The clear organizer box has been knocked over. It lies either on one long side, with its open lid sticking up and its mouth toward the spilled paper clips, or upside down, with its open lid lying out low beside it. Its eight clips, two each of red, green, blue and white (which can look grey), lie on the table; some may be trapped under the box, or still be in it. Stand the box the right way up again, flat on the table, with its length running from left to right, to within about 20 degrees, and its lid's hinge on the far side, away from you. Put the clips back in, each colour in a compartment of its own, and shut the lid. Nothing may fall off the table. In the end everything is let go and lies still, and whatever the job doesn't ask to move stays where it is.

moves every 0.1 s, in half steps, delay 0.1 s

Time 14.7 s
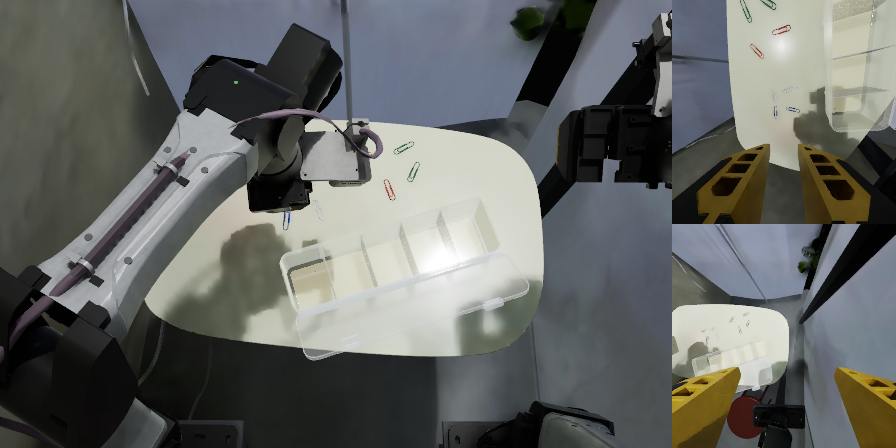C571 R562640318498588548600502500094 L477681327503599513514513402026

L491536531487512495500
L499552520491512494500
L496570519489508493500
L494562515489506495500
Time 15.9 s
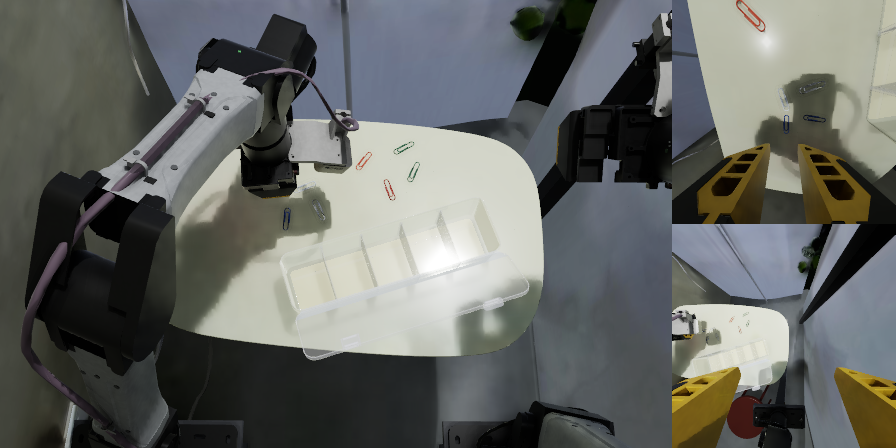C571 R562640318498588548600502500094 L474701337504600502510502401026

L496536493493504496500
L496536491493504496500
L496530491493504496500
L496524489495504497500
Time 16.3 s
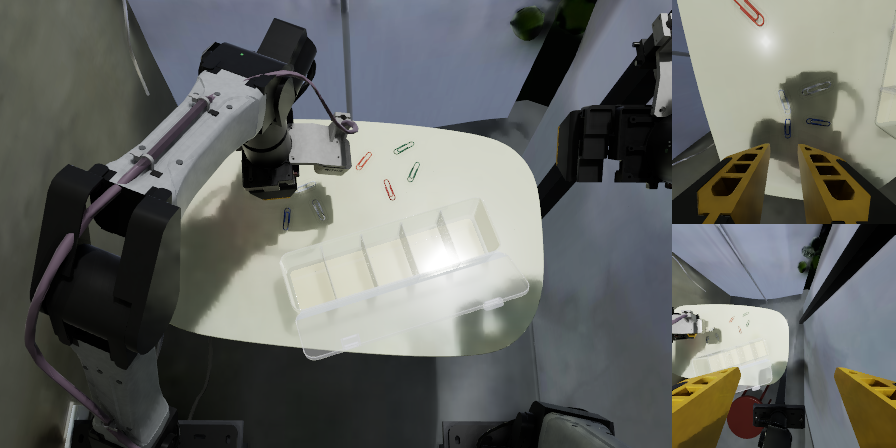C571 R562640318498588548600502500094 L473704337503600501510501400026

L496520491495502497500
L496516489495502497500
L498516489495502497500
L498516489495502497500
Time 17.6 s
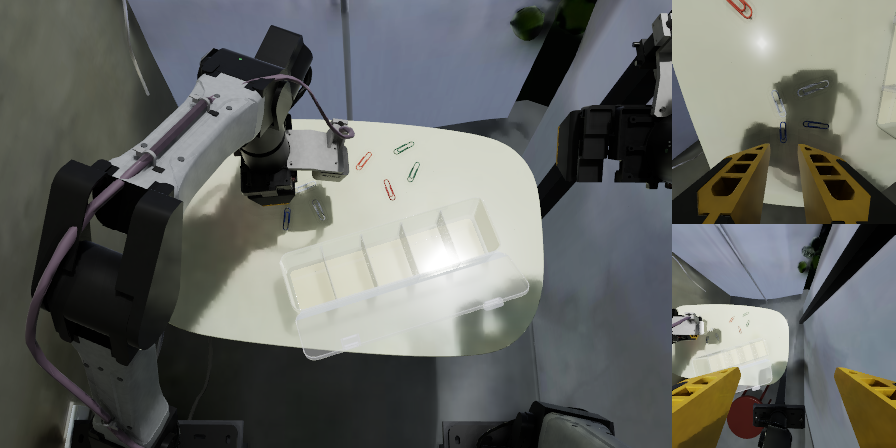C571 R562640318498588548600502500094 L473707337506600500509499400026

L489554495
L491542494
L497520497
L498514500
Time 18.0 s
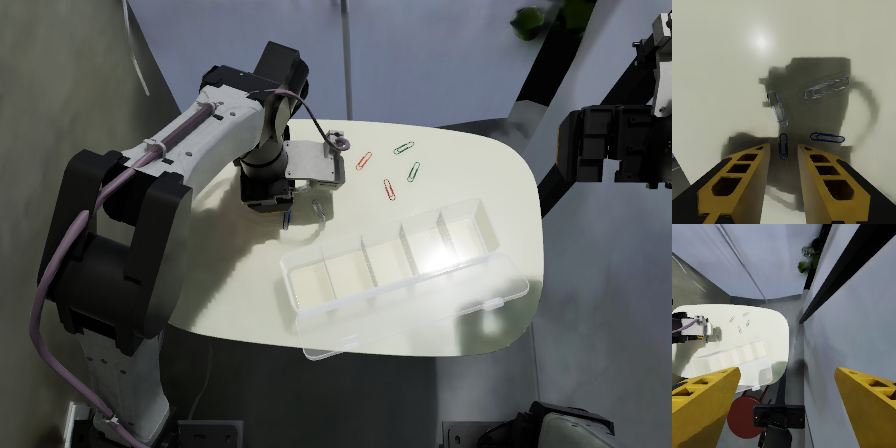C571 R562640318498588548600502500094 L472714336505600499509498400026

L499514498
L497514497
L497514495
L497514497
L497514495
L497514495
L497514497498500501474
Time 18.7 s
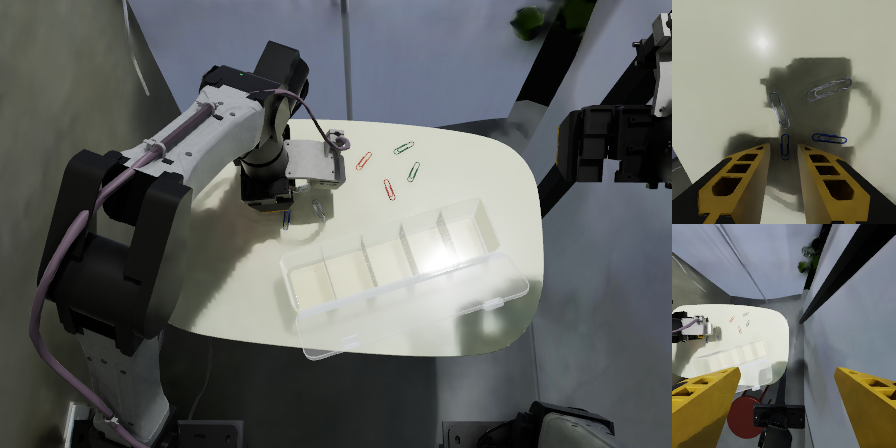C571 R562640318498588548600502500094 L472714336505600499509499400026

L497514495498500501474
L495510495498500501493
L495510495498500501494
L495510495498500501494
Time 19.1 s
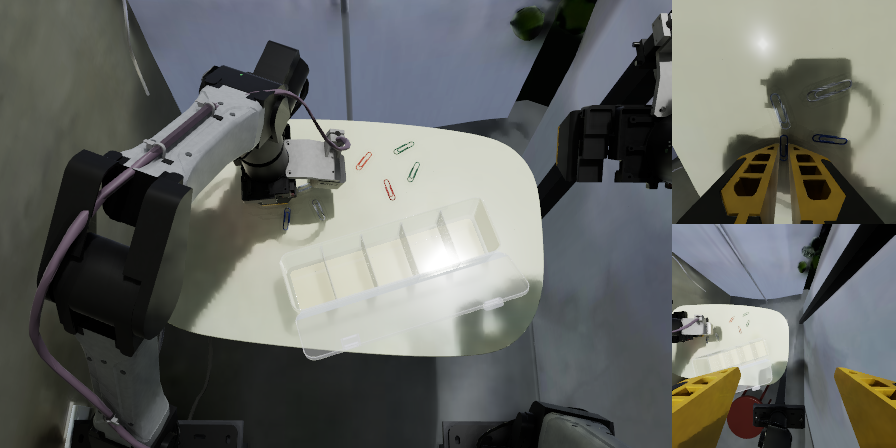C571 R562640318498588548600502500094 L472714337506600499509499400007

L495490495
L495470495
L508442467499494504494
L525416446503486505494
L538392433510480502494
L547384422512478503494
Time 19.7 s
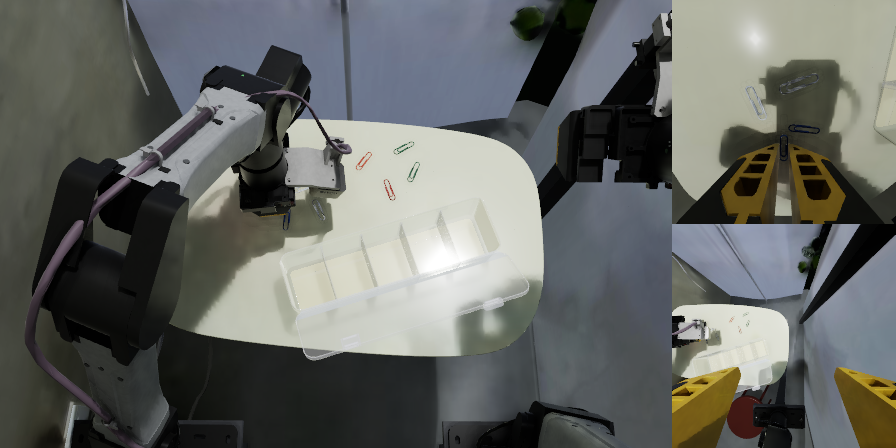C571 R562640318498588548600502500094 L473709329504600494511493401007

L538408423509476504494
L531434427509474506494
L526454432507476506494
L515464452507480506494
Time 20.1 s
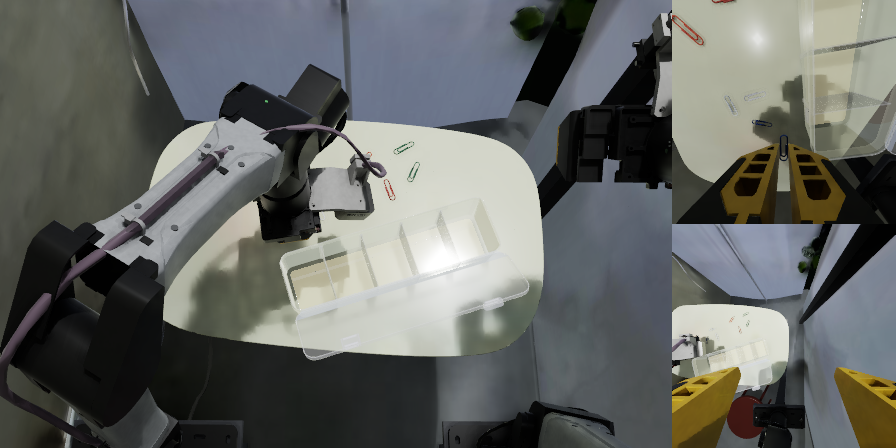C571 R562640318498588548600502500094 L480697317503600496518495402007

L511468461507482504494
L508474465507484504494
L509474461507486504494
L508474467507488504494
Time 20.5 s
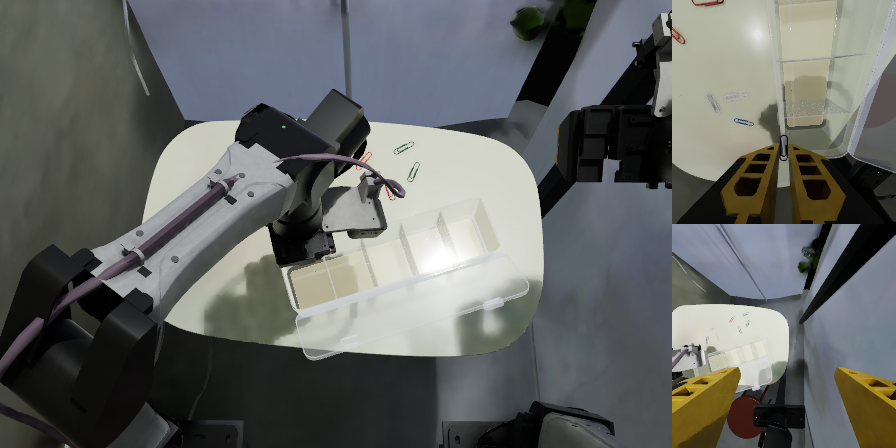C571 R562640318498588548600502500094 L483696310502600495525495403007

L506474473508490502494
L503476478508490502494
L503478478508492502494
L503478480510494502494
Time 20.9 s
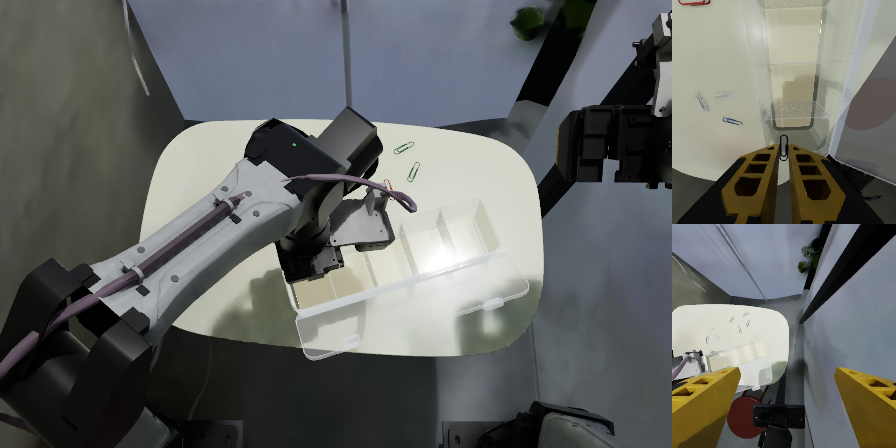C571 R562640318498588548600502500094 L485695306501600495528495404007

L503478480508494502494
L502476484508494502494
L498476489508494502494
L496478493508496502494
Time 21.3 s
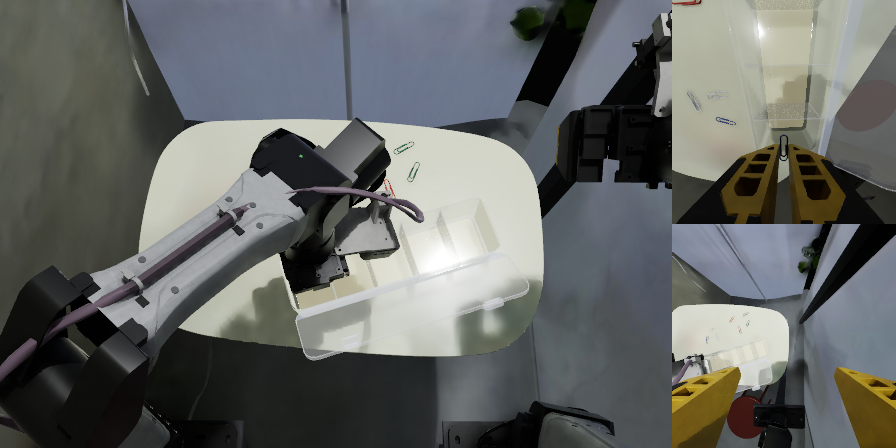C571 R562640318498588548600502500094 L486695303501600495530495405007

L495478495508498502494
L495478495508498502494
L497478495508498502494
L497478495508498500494
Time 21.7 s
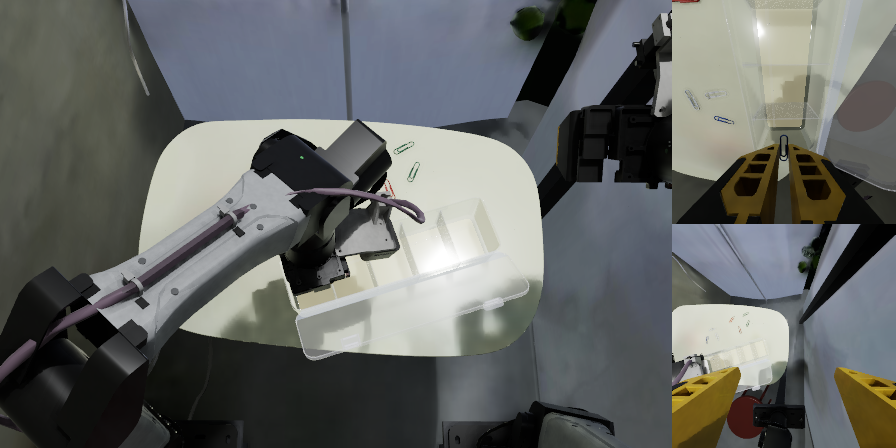C571 R562640318498588548600502500094 L486694302500600495531495405007

L498482500508498500494
L496490499
hold
hold
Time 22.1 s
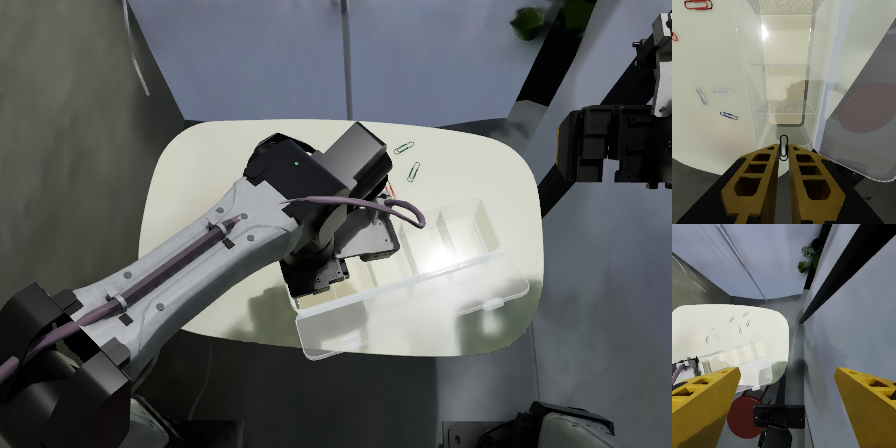C571 R562640318498588548600502500094 L486692302501600499531499405007

hold
hold
hold
L498530500
L496560499
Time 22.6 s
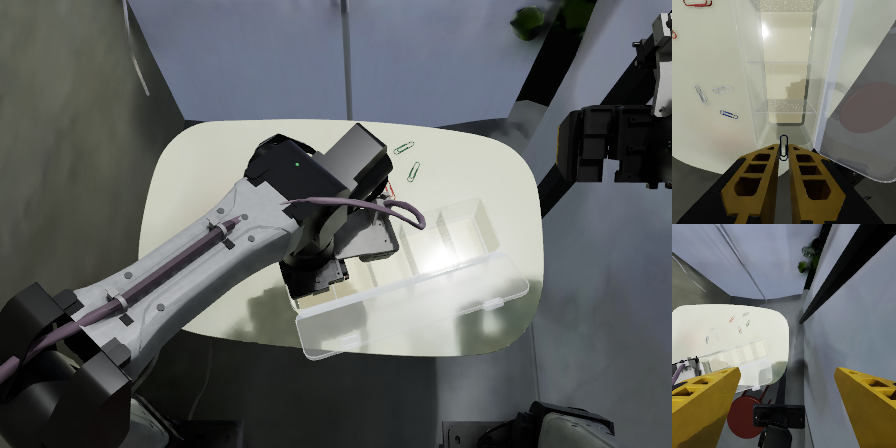C571 R562640318498588548600502500094 L485693302500600499532499405007

L496564499500502500494
L498564500
L500568502
L500556502497502503514
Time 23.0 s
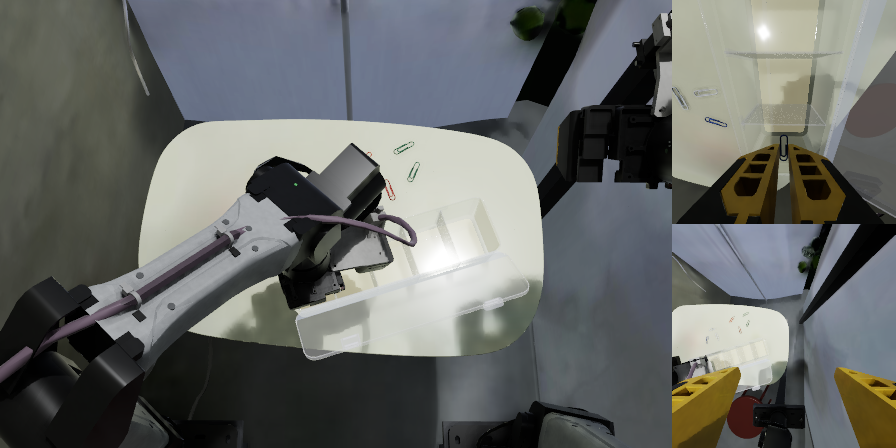C571 R562640318498588548600502500094 L485703302502600501532500405007

L496542499495502505506
L501522502
L504514501
L504488499
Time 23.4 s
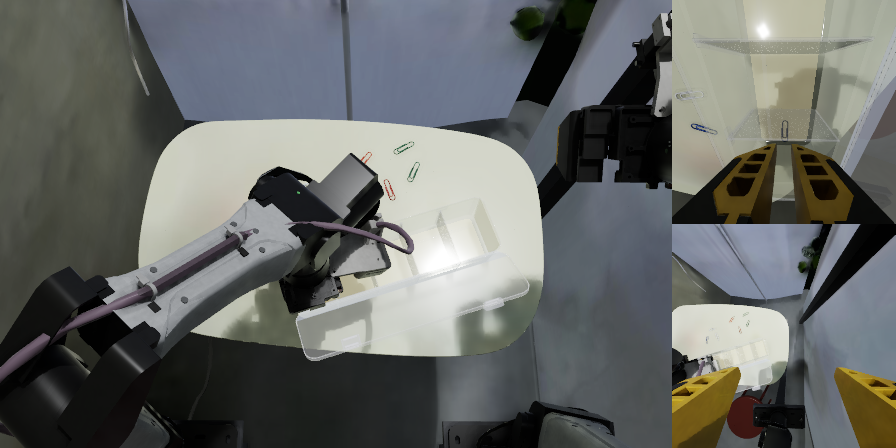C571 R562640318498588548600502500094 L484706301501600500532500405013

L504464499
L507434504
L521410517506502493500
L518426537510486490500
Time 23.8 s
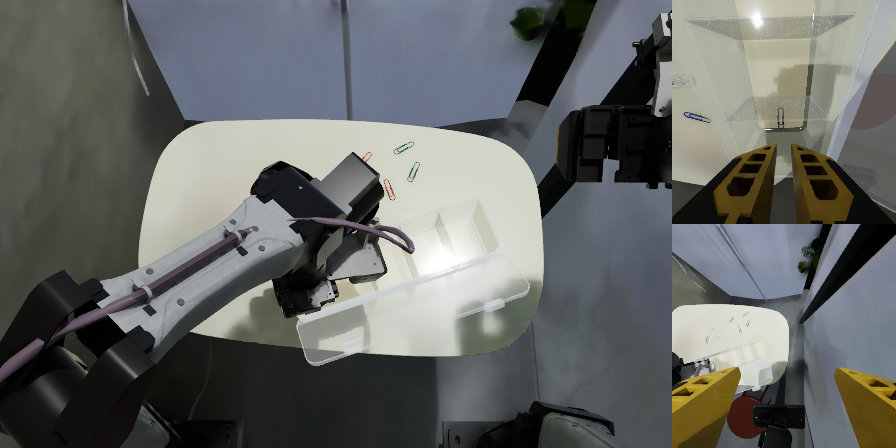C571 R562640318498588548600502500094 L482701298496600495531496405013

L512456554510470490500
L499480557508458494500
L490488561505450495500
L490494561503448497504
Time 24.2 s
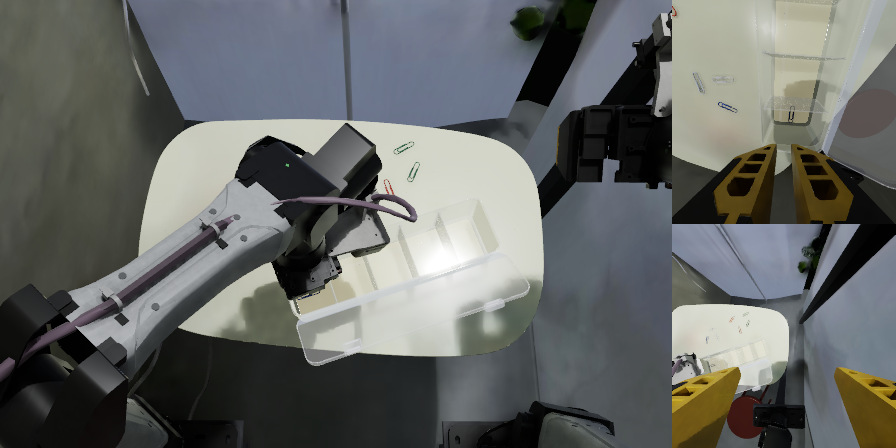C571 R562640318498588548600502500094 L483693304500600500543500410013

L490498563500448498500
L490502561500448498505
L488504559500446498500
L489510557502446499500
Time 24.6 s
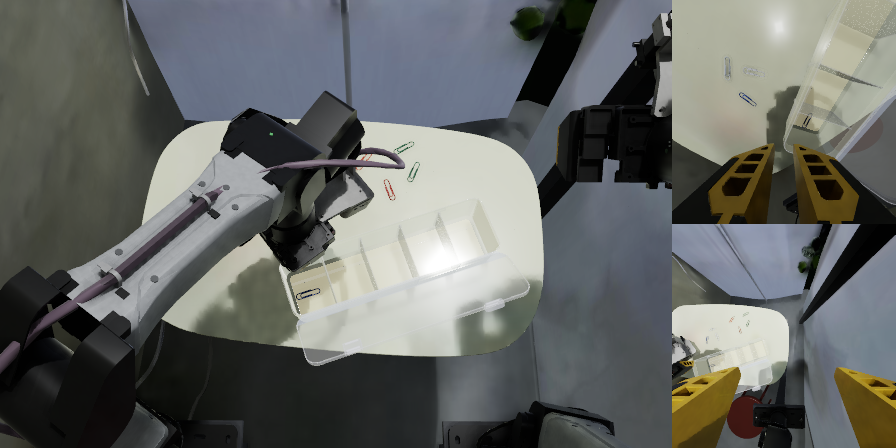C571 R562640318498588548600502500094 L480693311501600501564500423018

L491514555502446499500
L492520554503446497500
L493524558505446497500
L494530554505444497505
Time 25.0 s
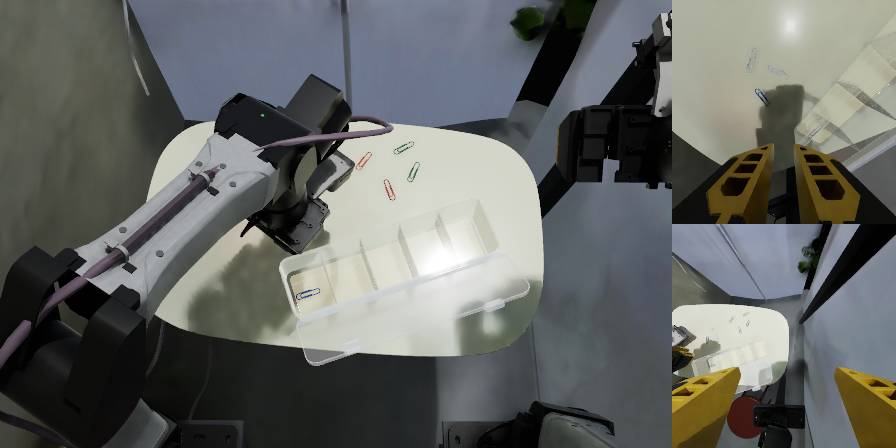C571 R562640318498588548600502500094 L477695317501600501583500445018

L495536550505444497505
L494540546502446499505
L490542537500452500500
L487542528500460502500
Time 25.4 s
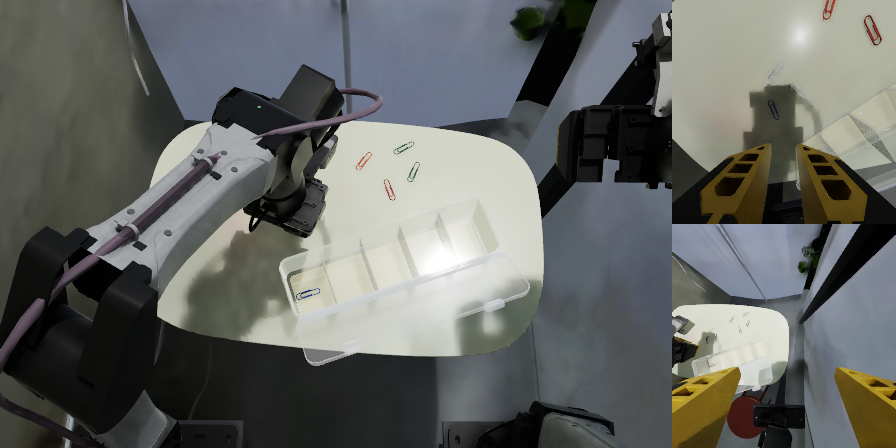C571 R562640318498588548600502500094 L477699322502600504593499464024

L489532520500472502500
L486532515498476501500
L486536517498476501500
L486538517496476501500
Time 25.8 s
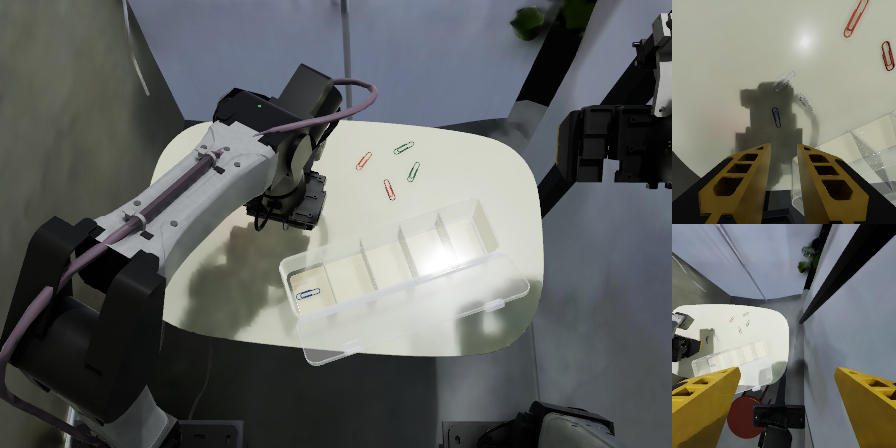C571 R562640318498588548600502500094 L477701324503600506597499477025

L486538515495476503500
L488538516498476501500
L489534514498480501500
L487530511495486503500
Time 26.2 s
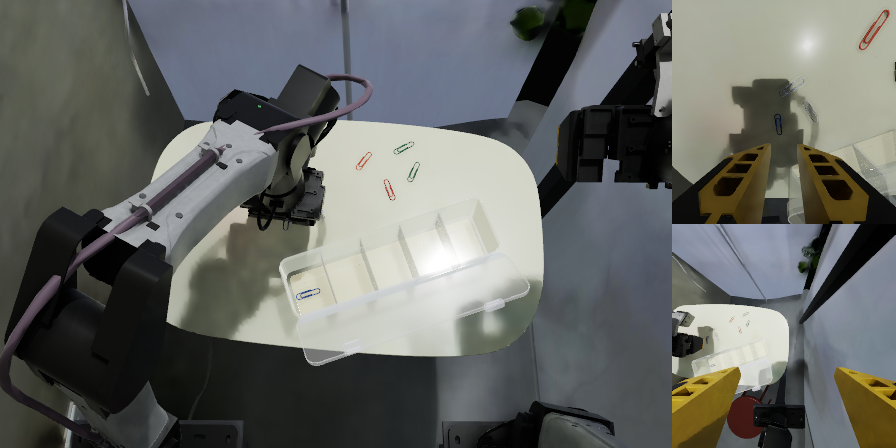C571 R562640318498588548600502500094 L477704325503600506599498488025

L488526509495490503500
L490522510497494503500
L490520510497494503500
L490520510
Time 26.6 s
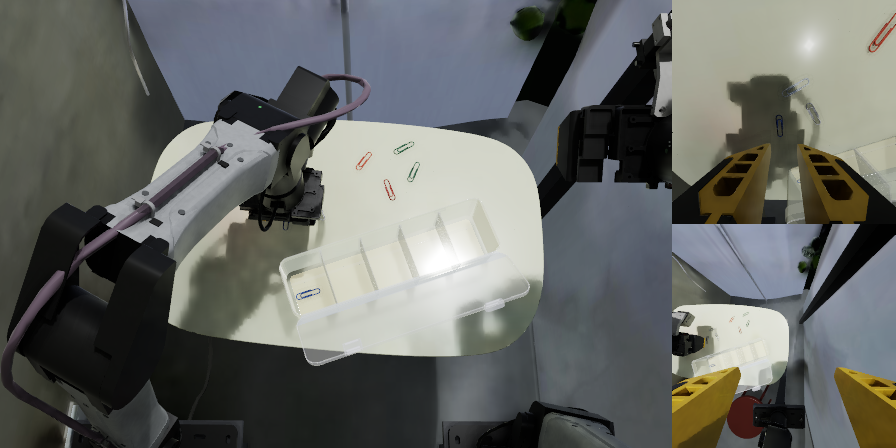C571 R562640318498588548600502500094 L476705325502600505600499490025

L491516510
L496506507
L501500506
L503498507
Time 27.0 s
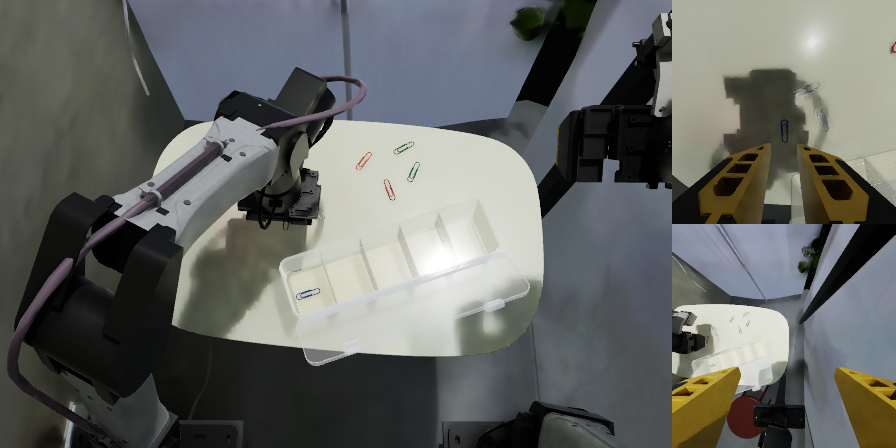C571 R562640318498588548600502500094 L475708326500600504600500492025

L503498505
L503498505
L503496505
L503496505
L503496505
L503496505
L501498502
hold
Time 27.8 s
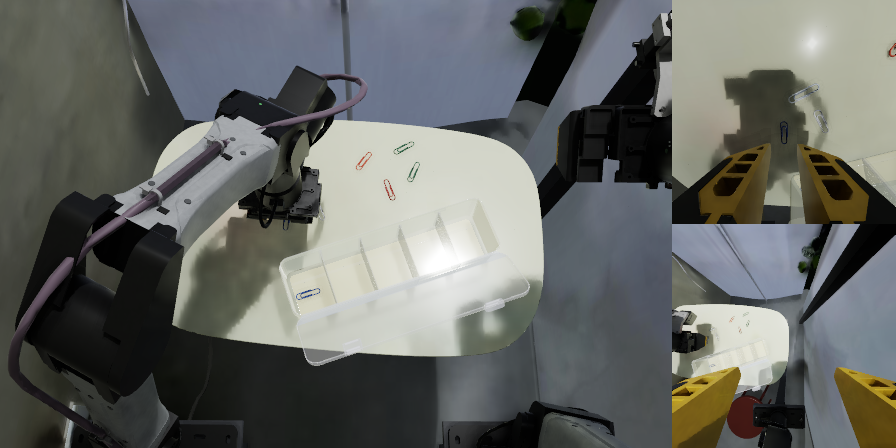C571 R562640318498588548600502500094 L475707326500600504600500492025

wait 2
L499520498
L497542495500498500500
L493550486
L486554472491498504500
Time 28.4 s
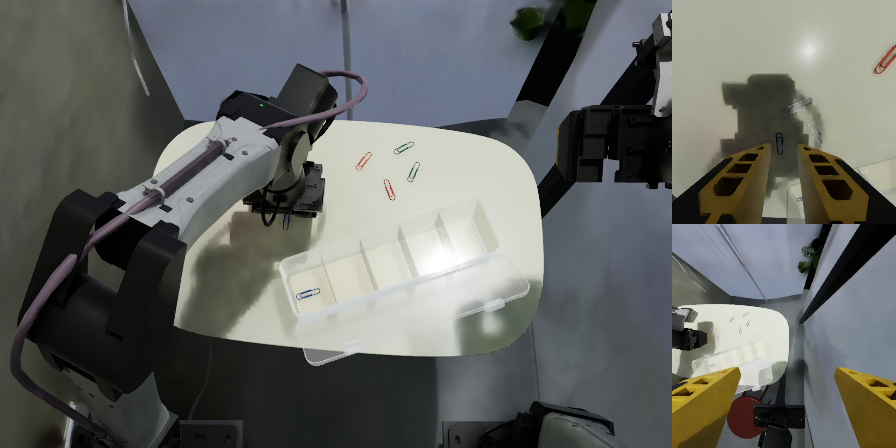C571 R562640318498588548600502500094 L476709329502600508600498493025

L487540475491498504500
L488528479493498503500
L488520479493500503500
L488516479493500503500
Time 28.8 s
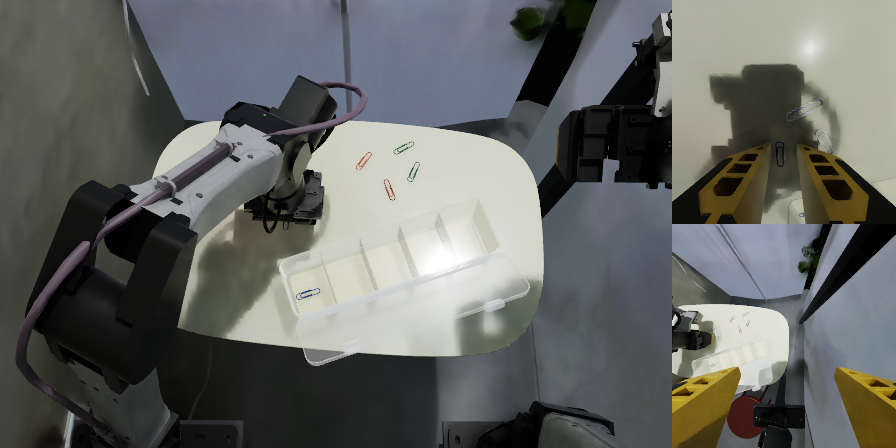C571 R562640318498588548600502500094 L476714328502600507600499493025

L488516479493500503500
L488516479493500503500
L488516479493500503500
L488516479493500503500
L490516479493500503475
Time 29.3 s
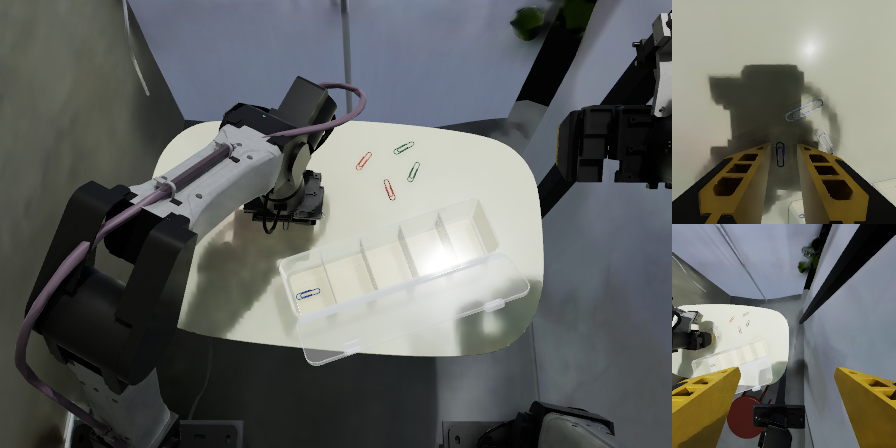C571 R562640318498588548600502500094 L476714328502600508600498494025

L490516479493500503475
L488516479493500504493
L488516479493500504494
L488514479493500504494
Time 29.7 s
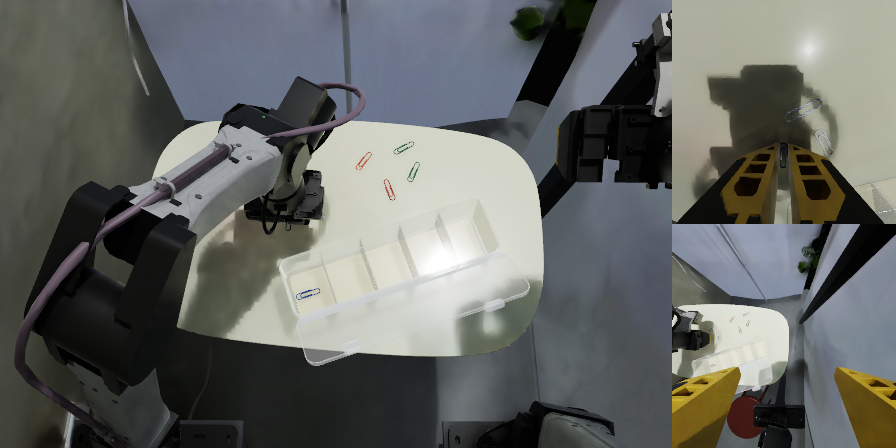C571 R562640318498588548600502500094 L476714328503600508600498494007

L488514479493500504494
L488494479493500504494
L488474479493500504494
L493460476495516505494
L504446484500530502494
L514432493505544497494
L522420501510552494494
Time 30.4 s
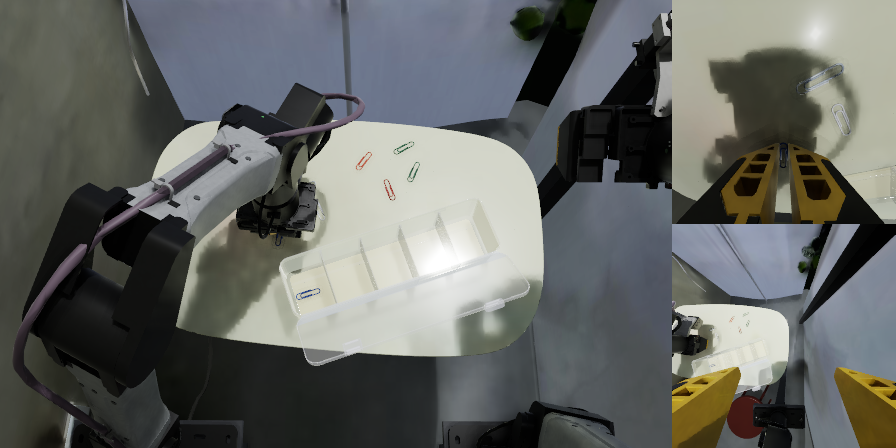C571 R562640318498588548600502500094 L473713322498600498599502488007

L530416505514558491494
L534416504514560491494
L534420495512562491494
L534424495510560490494
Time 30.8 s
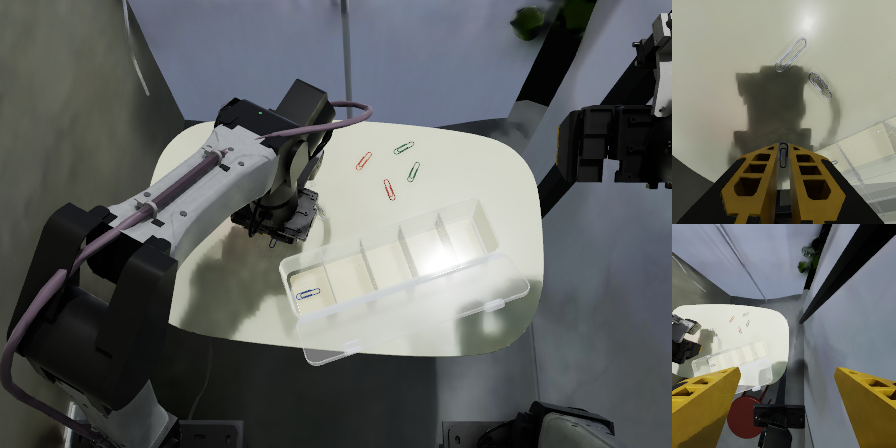C571 R562640318498588548600502500094 L474706319498600498594501465007

L535428490510562492494
L538432488510562490494
L539438482509562490494
L537442480509560490494
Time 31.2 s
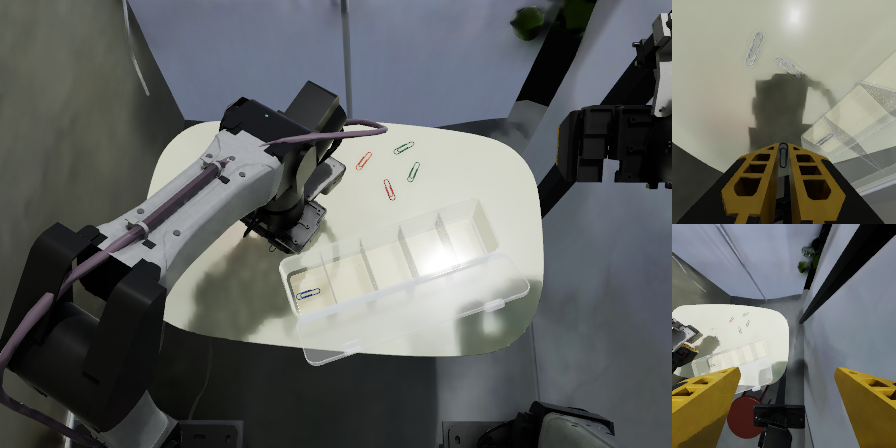C571 R562640318498588548600502500094 L476701315497600497581500441007

L539448474509560490494
L538452470509560490494
L535458465506556491494
L527466463504550493494
